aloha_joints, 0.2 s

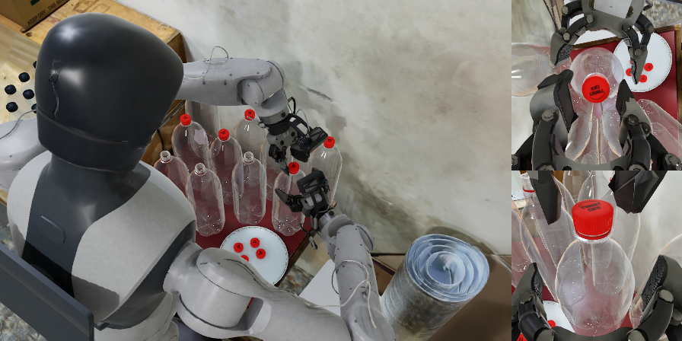R joints -43 -27 19 -87 -44 -34 -29, 445 -149 268, 41 91 -7, 91 -41 0, 111. L joints -3 -90 -5 -57 8 -46 -59, 446 -143 330, -10 -49 -87, -98 21 0, 43. Camera -210 -459 1356, 47 31 -82, 55 -83 0
[-0.057, -1.569, -0.093, -0.996, 0.143, -0.810, -1.030, 0.36, -0.742, -0.480, 0.325, -1.523, -0.768, -0.589, -0.509, 0.92]

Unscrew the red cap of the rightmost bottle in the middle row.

[-0.057, -1.569, -0.093, -0.996, 0.143, -0.810, -1.030, 0.36, -0.739, -0.498, 0.325, -1.517, -0.763, -0.580, -0.496, 0.93]
